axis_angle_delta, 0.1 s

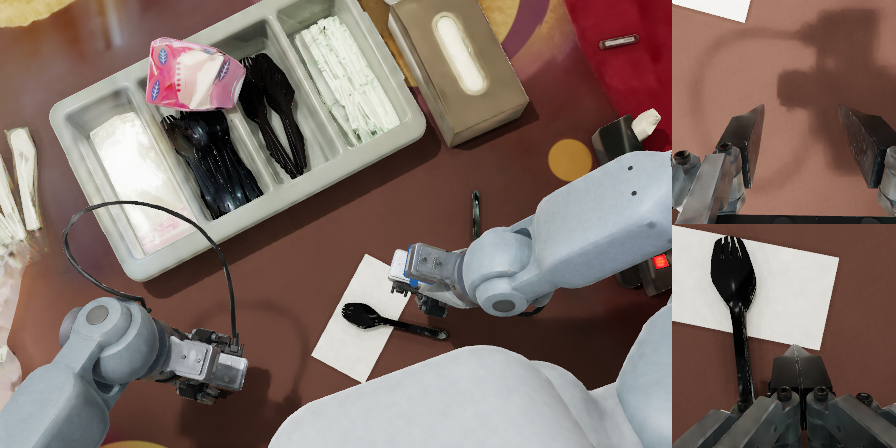R 238 -141 79, 16 24 -96, 84 -55 0, 0. L 206 145 113, -19 -31 -93, -84 54 0, 48. Camera 96 30 1449, 19 -7 -98, -34 -94 0

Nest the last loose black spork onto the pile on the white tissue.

right position: 0.1 -0.4 0.0; rotation: 0.04 0.00 1.00 4.3; gripper: 1.3
left position: 0.0 -0.1 0.0; rotation: -0.96 -0.11 0.24 0.1; gripper: 5.0
